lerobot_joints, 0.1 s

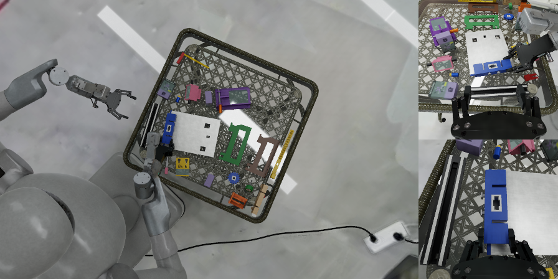R joints 16 23 -60 -110 47 49 -42, 385 29 39, 64 32 -70, 57 -81 14, 36. L joints 8 63 2 -111 -38 20 -53, 381 197 182, 36 -79 -50, -91 -41 -1, 69. Camera 414 -191 1491, 7 7 -99, 71 -70 0
{"right_j1.pos": 15.6, "right_j2.pos": 23.4, "right_j3.pos": -59.8, "right_j4.pos": -109.6, "right_j5.pos": 47.2, "right_j6.pos": 48.8, "right_j7.pos": -42.2, "right_grip.pos": 51, "left_j1.pos": 8.2, "left_j2.pos": 63.0, "left_j3.pos": 1.8, "left_j4.pos": -110.9, "left_j5.pos": -37.6, "left_j6.pos": 19.7, "left_j7.pos": -52.9, "left_grip.pos": 100}

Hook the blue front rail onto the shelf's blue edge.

{"right_j1.pos": 15.6, "right_j2.pos": 23.4, "right_j3.pos": -59.8, "right_j4.pos": -109.6, "right_j5.pos": 47.2, "right_j6.pos": 48.8, "right_j7.pos": -42.1, "right_grip.pos": 69, "left_j1.pos": 8.2, "left_j2.pos": 63.0, "left_j3.pos": 1.8, "left_j4.pos": -110.9, "left_j5.pos": -37.6, "left_j6.pos": 19.7, "left_j7.pos": -52.9, "left_grip.pos": 100}
